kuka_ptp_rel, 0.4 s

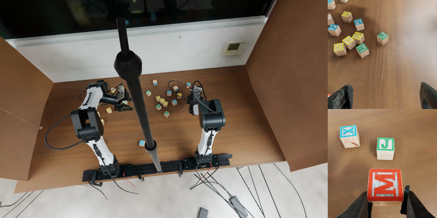R joints -2 106 43 28 14 10, 446 -307 68, 77 -27 -57, -32 -95 1, 29. L joints 3 110 89 -73 55 95, 352 132 195, 1 -83 -56, -100 -1 1, 60. Camera -182 -36 1009, 51 -3 -86, -10 -99 -3

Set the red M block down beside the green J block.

R: PTP_REL {A1 -0.89, A2 6.69, A3 6.58, A4 -0.10, A5 0.40, A6 0.30}
R: GRIP(0.0)
L: GRIP(59.9)
